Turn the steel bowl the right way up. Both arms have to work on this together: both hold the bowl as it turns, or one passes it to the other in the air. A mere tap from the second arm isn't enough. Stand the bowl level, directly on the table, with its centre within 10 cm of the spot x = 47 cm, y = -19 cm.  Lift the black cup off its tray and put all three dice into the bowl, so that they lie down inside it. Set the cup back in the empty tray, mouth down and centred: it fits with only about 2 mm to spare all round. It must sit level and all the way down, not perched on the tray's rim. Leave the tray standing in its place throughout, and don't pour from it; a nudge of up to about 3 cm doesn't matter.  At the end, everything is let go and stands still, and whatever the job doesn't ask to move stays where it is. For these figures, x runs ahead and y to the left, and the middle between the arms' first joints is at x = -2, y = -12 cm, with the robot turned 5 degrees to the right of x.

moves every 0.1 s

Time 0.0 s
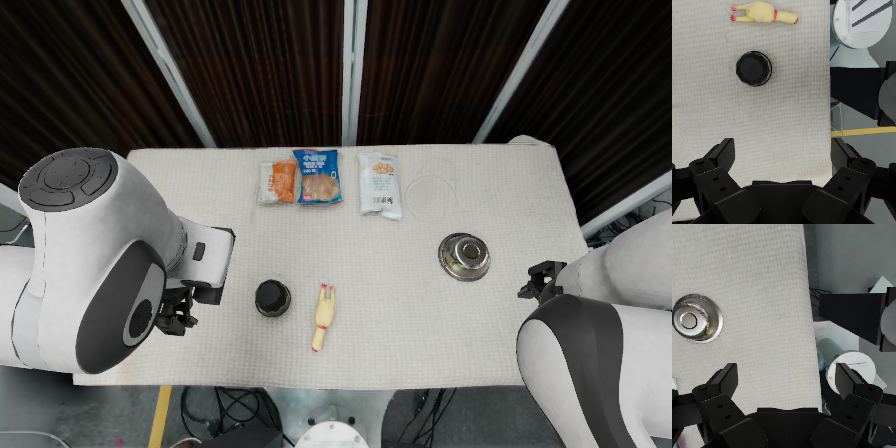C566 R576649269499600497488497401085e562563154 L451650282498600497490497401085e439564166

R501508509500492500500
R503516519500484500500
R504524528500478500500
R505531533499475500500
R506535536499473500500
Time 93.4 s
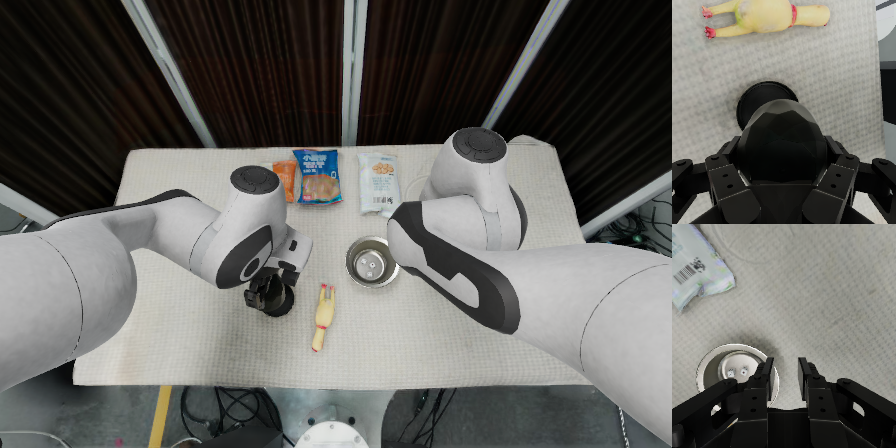C566 R550687319501600499583499444023e565563219 L468701296491597477473475407068e431562230

R499498500 L507510502498498498490
L507511501498498498490
L508510502498498498490
L509509503499498498490
L509509503
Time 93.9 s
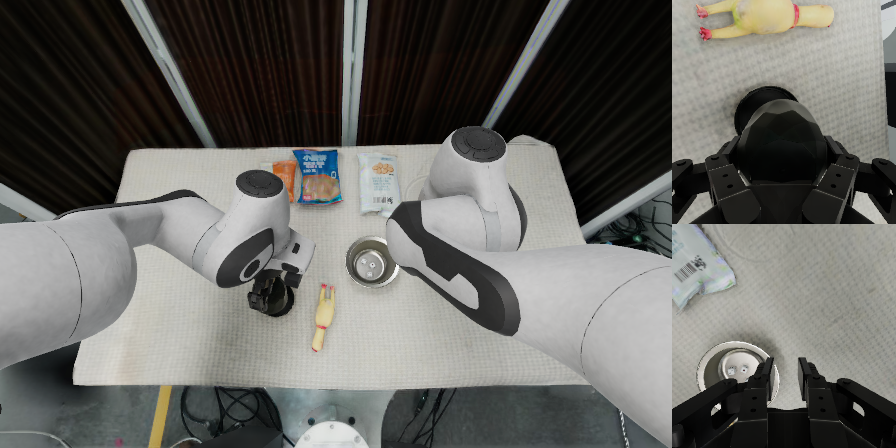C566 R550686319501600499583499444023e565562219 L469705295491596475473474407068e428565234

L508506504
L507503504
L506501505
L505499506
L504499506
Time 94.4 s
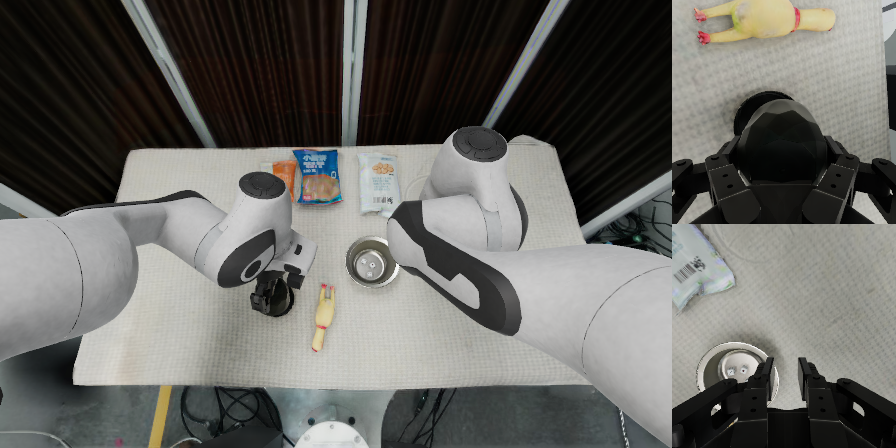C566 R550686319501600499583499444023e565562219 L470706295492596474473473408068e427566237

L504499506
L504499505
L503500503
L502501501
hold
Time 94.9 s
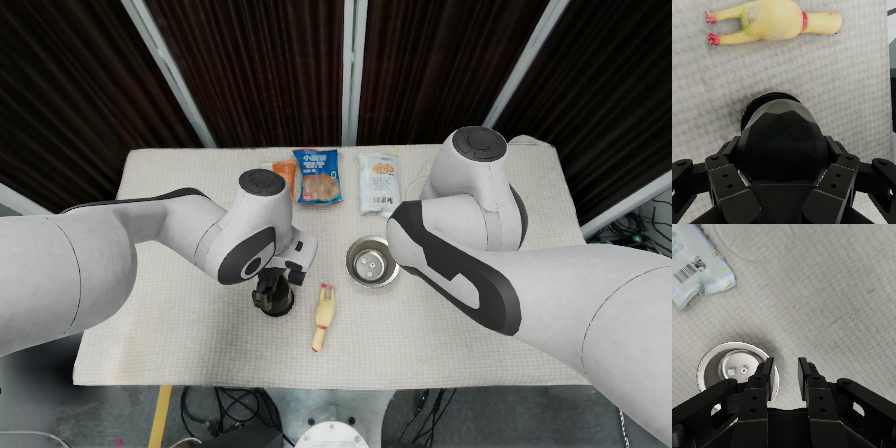C566 R550686319501600499583499444023e565562219 L471706296493596475474474407068e426566237

hold
hold
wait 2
L499501499
L500503498
L500505498
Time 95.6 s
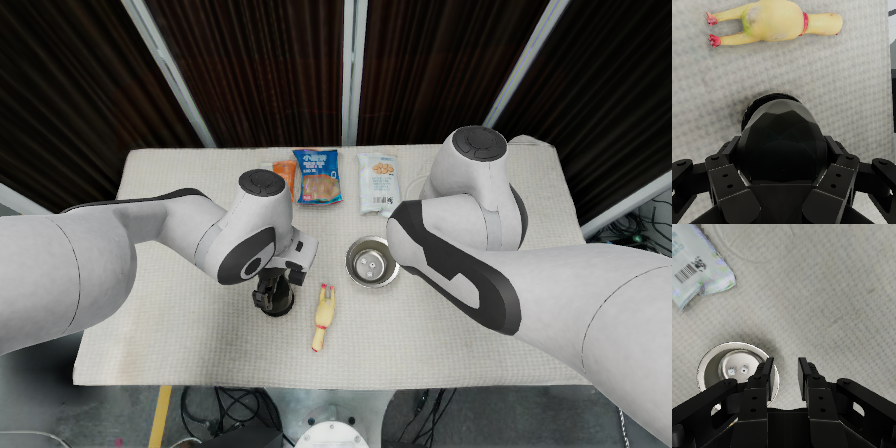C566 R550686319501600499583499444023e565562219 L471706296493597475474474407068e426567238

L501507498
L502509497
L502509497
L502509497
L502509497
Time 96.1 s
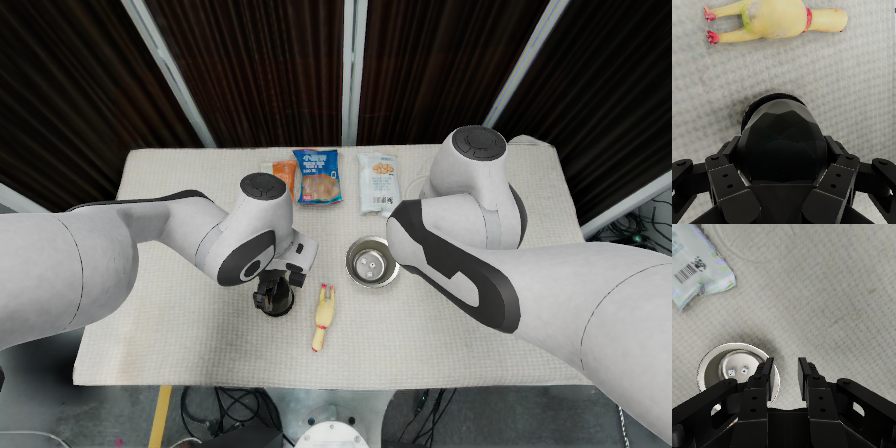C566 R550687319501600499583499444023e565563219 L470709296493597475474474407068e425568239

L502508498
L502508498
L502506499
L502504499
L502502499
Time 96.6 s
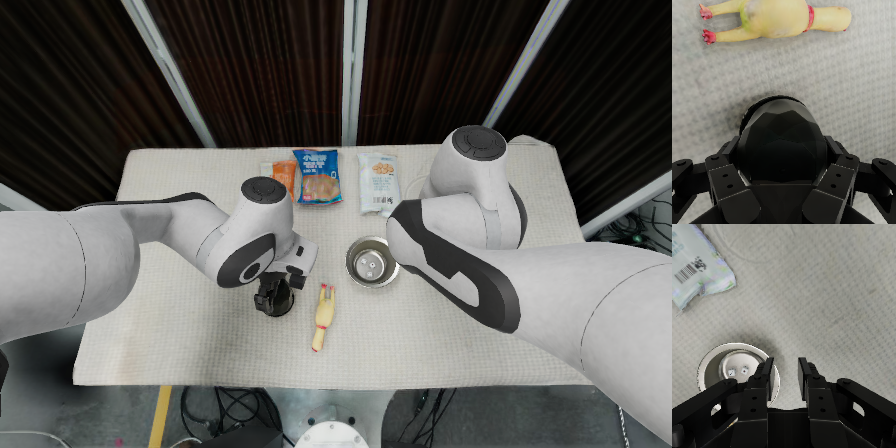C566 R550687319501600499583499444023e565563219 L471711296493597475474474407068e424569241

hold
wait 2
L501501500503500499490
L500503500506500499490
L499504498508500498490
L496505495509500498490
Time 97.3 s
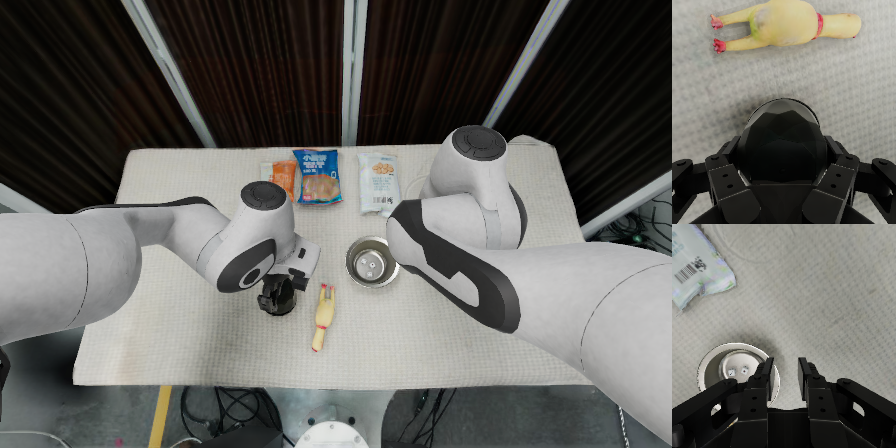C566 R550687319501600499583499444023e565563219 L473712297495598479473478406068e424569241

L492504494509500499490
L489503495510500500490
L487503493511500501490
L487503492511500501490
L487504492511499500490
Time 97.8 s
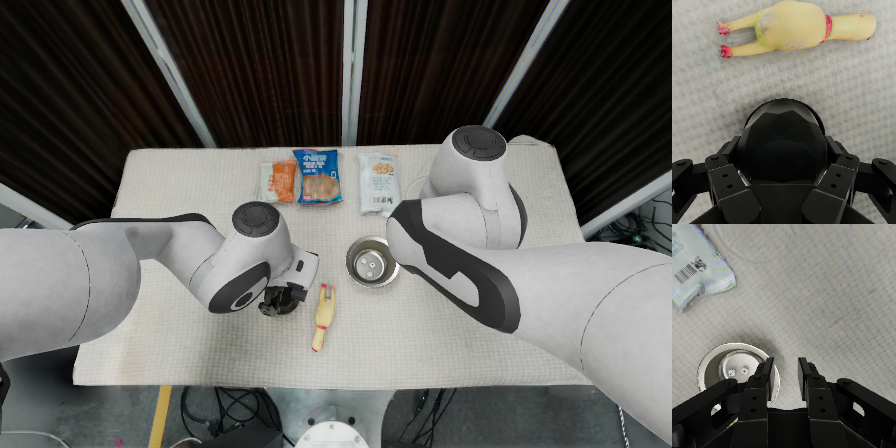C566 R550687319501600499583499444023e565563219 L474714297500600492473492404068e425567238

L487505493510499500490
L487504493507499500490
L487503494504500501490
L488502494
L488502495
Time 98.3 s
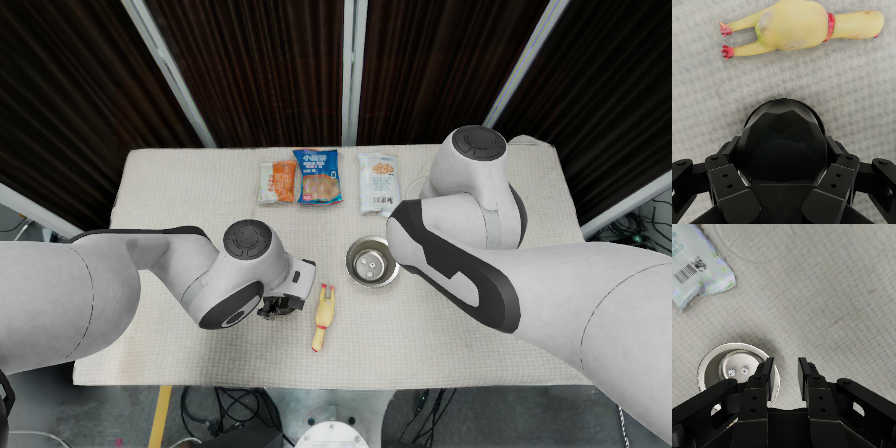C566 R550687319501600499583499444023e565563219 L474714297502600500473500404068e427566236

L488502495
L488502495
L488502495
L488502495
L491501496500500503517
L495500498500500503517
L495492498500500503517
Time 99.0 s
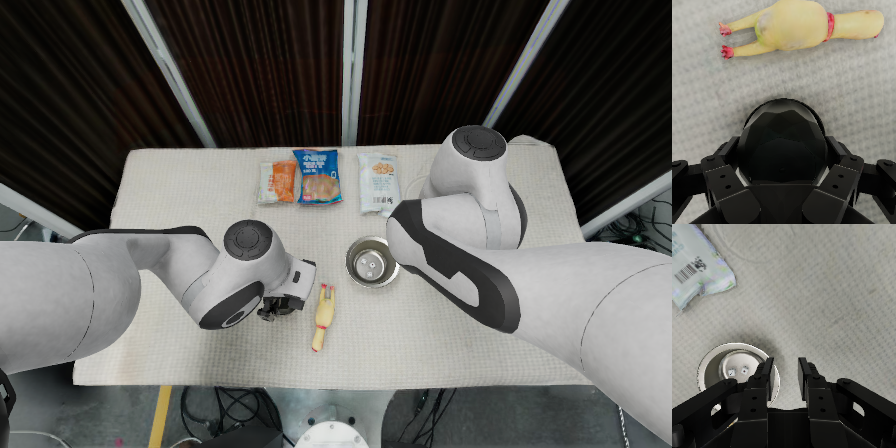C566 R550687319501600499583499444023e565563219 L474714296502600500473500404073e427566237

L495484498500500503512
L494475498
L488468498500500504500
L482457497500501505500
L477450494500501507500
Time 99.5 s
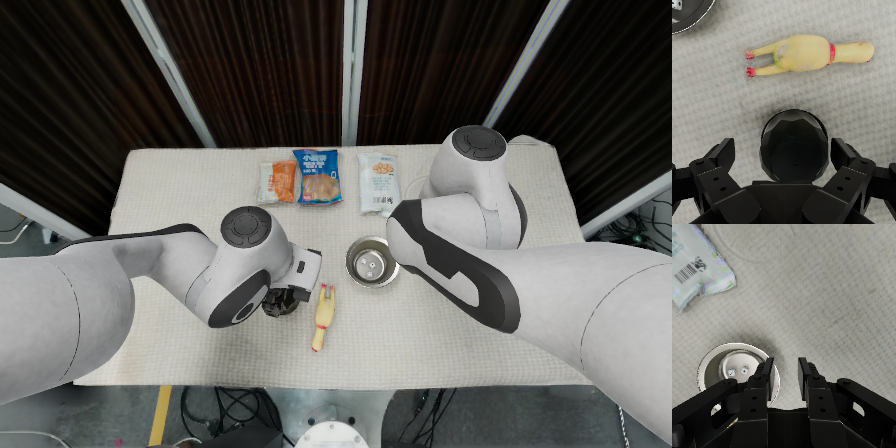C566 R550687319501600499583499444023e565563219 L478704298505600501474502404085e427562228

L476445491499501507500e463493447
L480439490498500505500e446502449
L485450492e449505461
L490464495
L493483492
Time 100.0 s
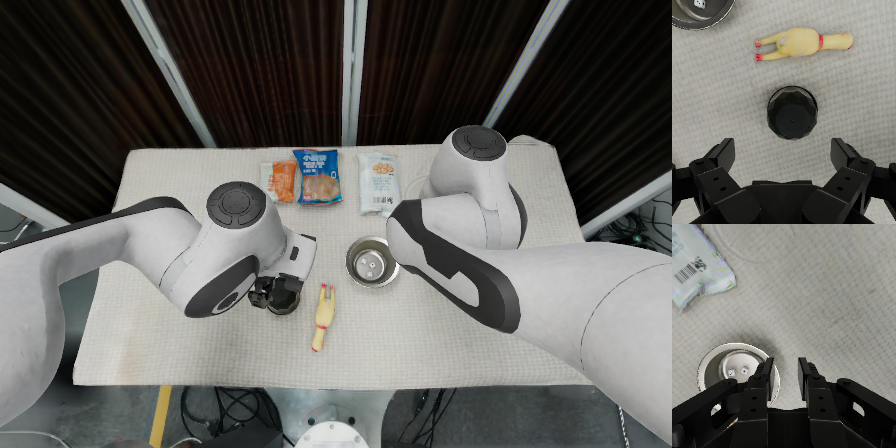C566 R550687319501600499583499444023e565563219 L474687299500600503473502404085e418561215

L493499487497500500500
L494506486496501503500
L494509486497501504500
L494508488497501503500
L495505493
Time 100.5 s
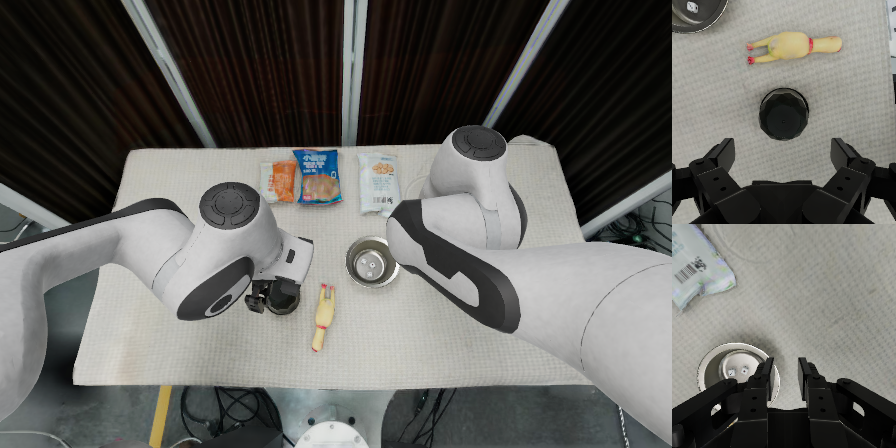C566 R550687319501600499583499444023e565563219 L474686296501600500473500404085e414562214

L495503498
L496501501
L498500503
L499500502
L500500502
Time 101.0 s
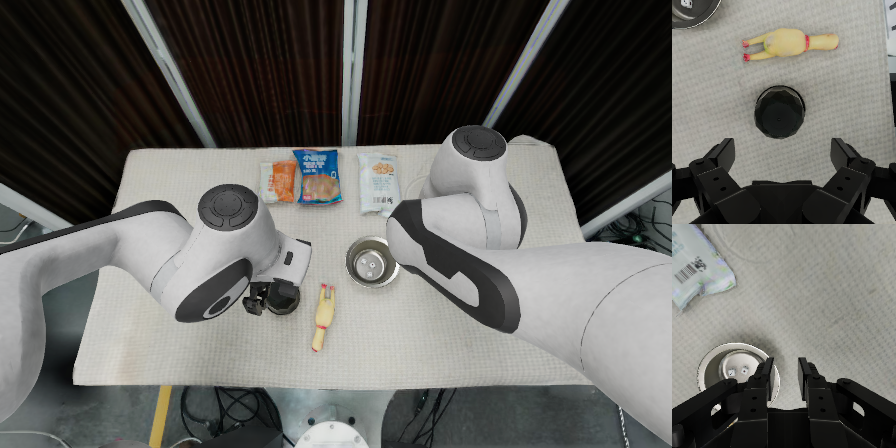C566 R550687319501600499583499444023e565563219 L473687295500600499473499404085e414562213

L500500502
L499500502
L499500502
L500500502
L500499502
L501499502
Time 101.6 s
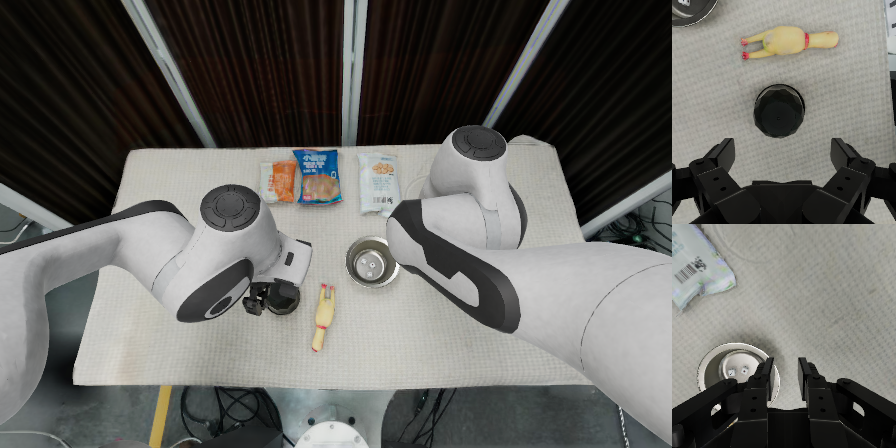C566 R550687319501600499583499444023e565563219 L472687296500600499473499404085e415562213

L501499502
hold
hold
hold
hold
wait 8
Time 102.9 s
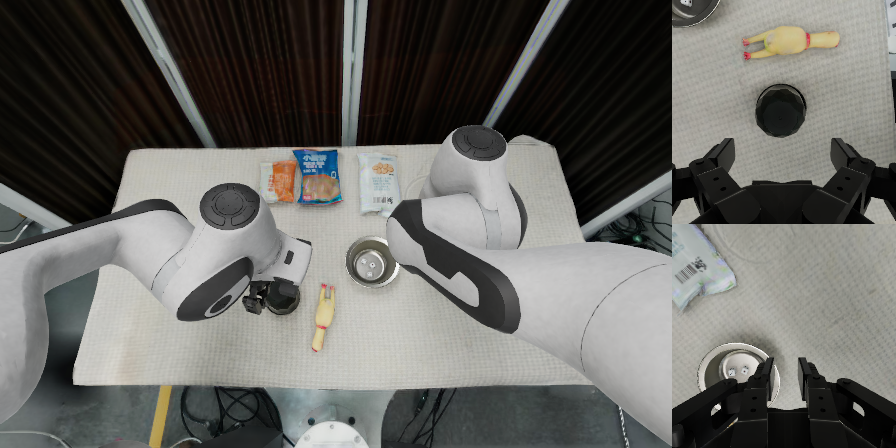C566 R550686319501600499583499444023e565563219 L472687296500600499473499404085e415562213

hold
hold
hold
hold
hold
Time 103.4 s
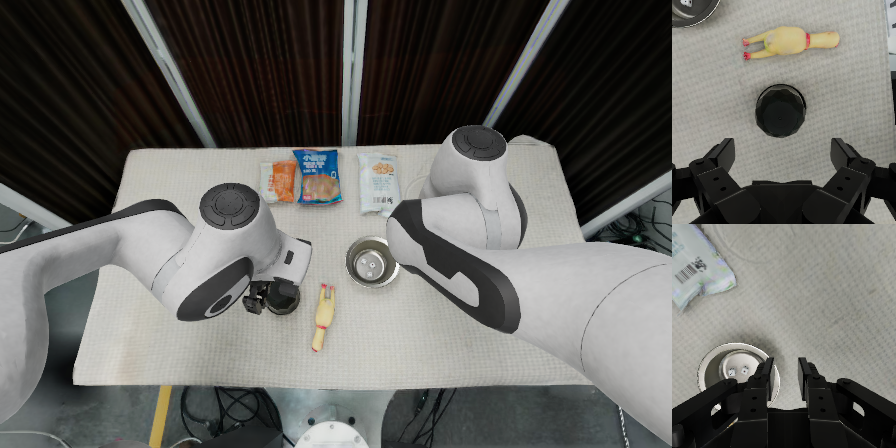C566 R550686319501600499583499444023e565563219 L472687296500600499473499404085e415562213

done
